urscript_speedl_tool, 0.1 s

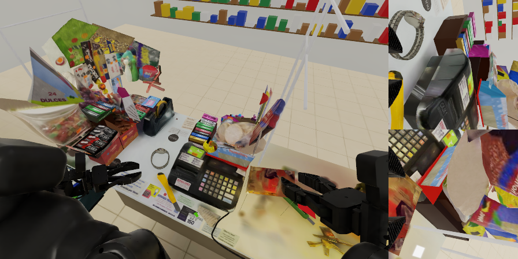R 259 427 242, -23 57 79, 96 2 27, 47. L -225 616 393, 88 26 40, 42 0 -91, 32. Camera 691, 0 70 71, 100 0 0

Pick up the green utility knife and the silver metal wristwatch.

speedl(in_tool([0.000, 0.000, 0.000, 0.00, 0.00, 0.00]), a=5) # right
rq_move(142) # right
speedl(in_tool([0.038, -0.065, 0.093, 0.40, 0.05, -0.33]), a=5) # left
rq_move(179) # left
